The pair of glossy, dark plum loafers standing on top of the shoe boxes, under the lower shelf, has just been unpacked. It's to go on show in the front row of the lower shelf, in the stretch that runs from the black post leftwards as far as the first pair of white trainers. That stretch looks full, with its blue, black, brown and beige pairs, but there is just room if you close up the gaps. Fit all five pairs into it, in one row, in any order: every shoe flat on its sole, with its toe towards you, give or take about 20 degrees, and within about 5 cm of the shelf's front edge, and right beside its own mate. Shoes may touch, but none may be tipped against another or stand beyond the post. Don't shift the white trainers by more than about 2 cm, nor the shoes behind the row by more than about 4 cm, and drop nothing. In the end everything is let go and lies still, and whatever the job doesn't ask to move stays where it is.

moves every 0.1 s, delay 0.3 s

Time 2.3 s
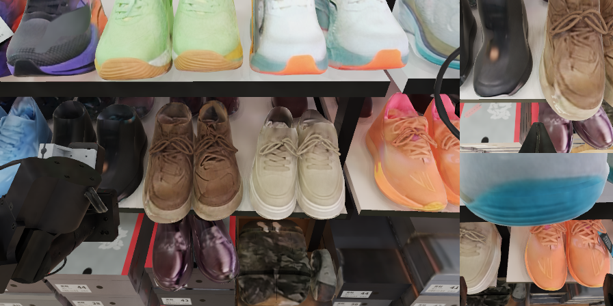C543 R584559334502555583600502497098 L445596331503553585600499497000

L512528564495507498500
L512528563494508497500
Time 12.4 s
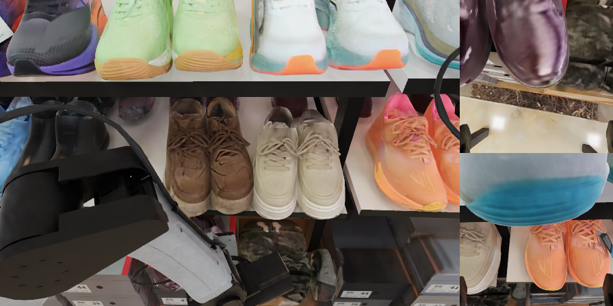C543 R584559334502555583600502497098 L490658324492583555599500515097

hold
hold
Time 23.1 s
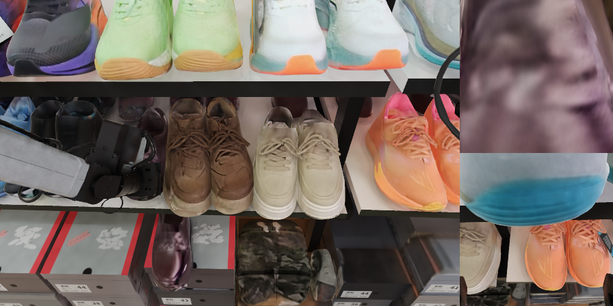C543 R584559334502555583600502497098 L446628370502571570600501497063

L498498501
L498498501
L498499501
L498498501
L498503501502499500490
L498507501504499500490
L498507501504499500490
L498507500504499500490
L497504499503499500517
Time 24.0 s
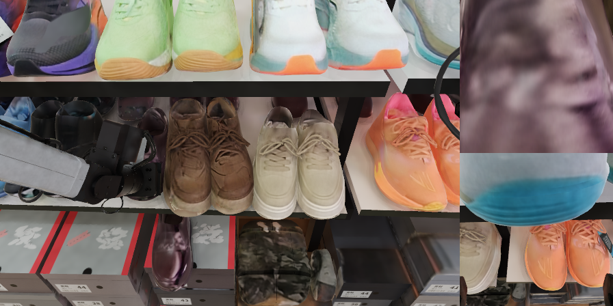C543 R584559334502555583600502497098 L446628371502571571600500496063

L496504499502499500517
L495505495500499501516
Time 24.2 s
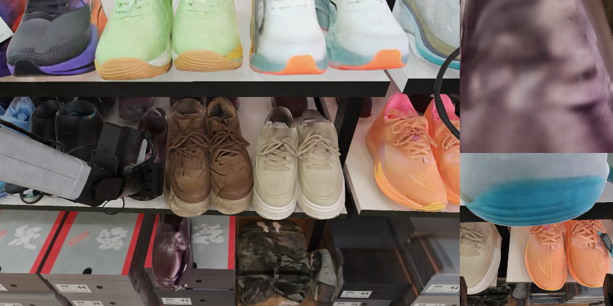C543 R584559334502555583600502497098 L447628371503570572600500496063

L492514485494499503500
L488516466488498505500
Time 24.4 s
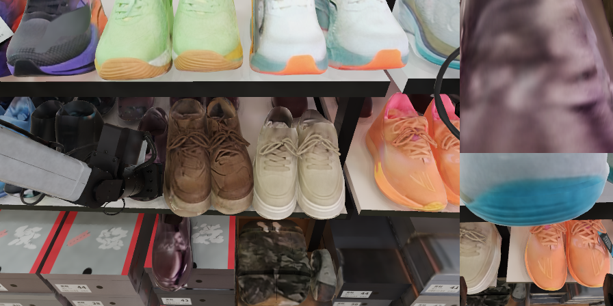C543 R584559334502555583600502497098 L447628372503568573600499496071

L486514451485498506500
L485502435484497506500
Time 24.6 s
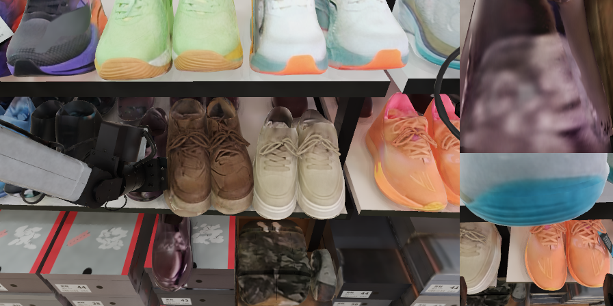C543 R584559334502555583600502497098 L448625374504564577600498496079

L483494426484496506500
L484500422485495505506
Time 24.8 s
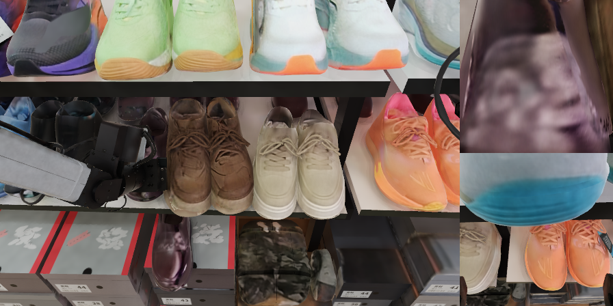C543 R584559334502555583600502497098 L448624371504565576600499496079

L485513421485494504506
L489537423483494504512
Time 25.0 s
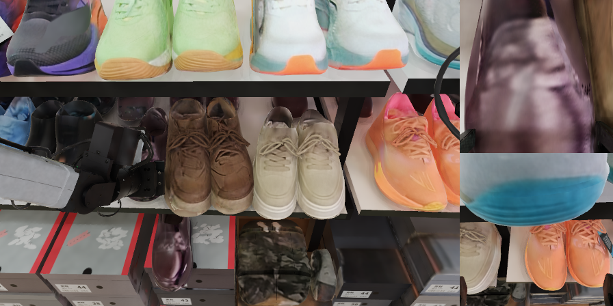C543 R584559334502555583600502497098 L448620365504565575600499496079

L493551427483494504509
L499559439485494502509
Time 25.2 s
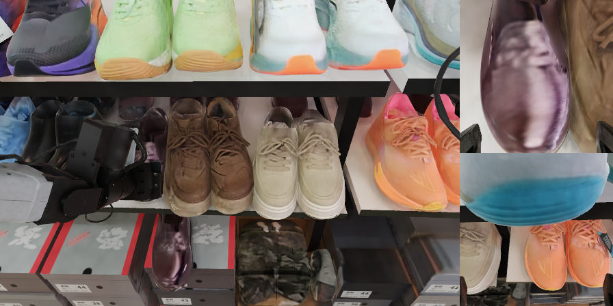C543 R584559334502555583600502497098 L449612354506564576600497495085

L502561450488493500500
L506566465489492499500
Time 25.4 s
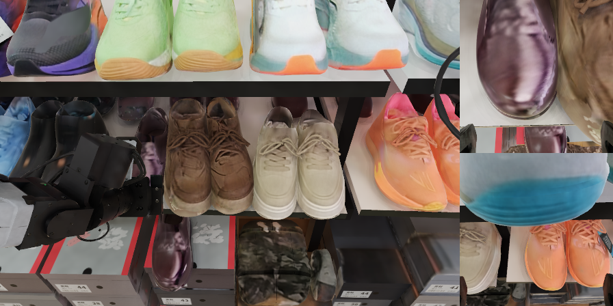C543 R584559334502555583600502497098 L451615347507567574600496495091

L509571475490491498500
L507575479489491500500
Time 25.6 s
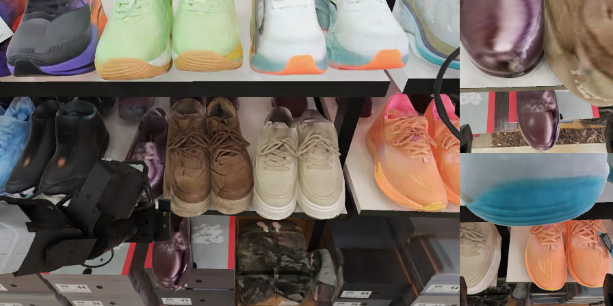C543 R584559334502555583600502497098 L454621338508570571600495494096

L506575479489492501500
L493564478489493505500
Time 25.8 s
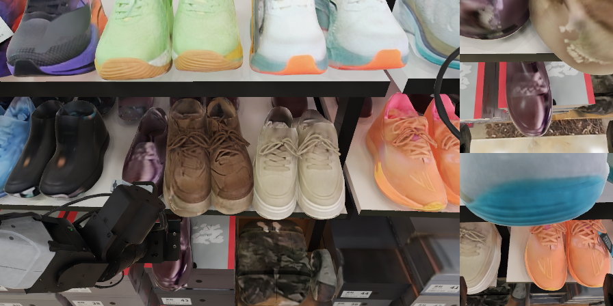C543 R584559334502555583600502497098 L459633333508574567600493495097

L484551478489494509500
L482529484492495507500
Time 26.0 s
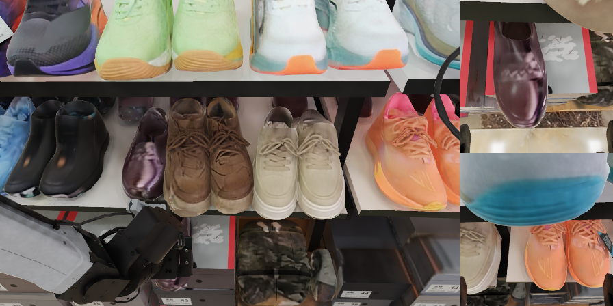C543 R584559334502555583600502497098 L462642331508577564600493497097

L481518487494496507500
L479514487495497507500
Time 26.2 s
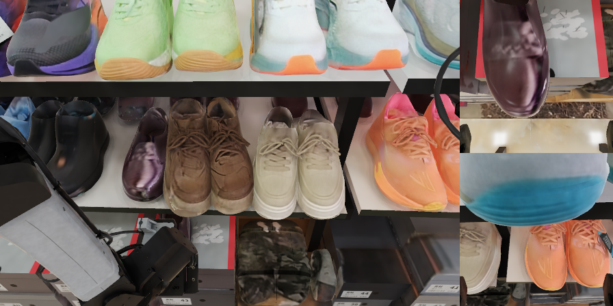C543 R584559334502555583600502497098 L463652328505580560600495498097

L478514486494497508500
L476515485493497509500
